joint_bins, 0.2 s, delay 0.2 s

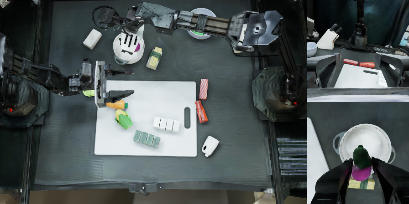R joints -19 32 -23 1 63 -4, 176 71 111, 9 28 -96, 97 -26 1, 29. L joints 1 10 65 -1 -79 -9, 13 60 162, 3 -100 7, -99 -2 17, 60. Camera -281 -12 1048, 25 0 -97, -2 -100 -1

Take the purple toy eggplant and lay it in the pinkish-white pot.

127 137 114 129 139 129 67 128 128 128 128 128 128 255
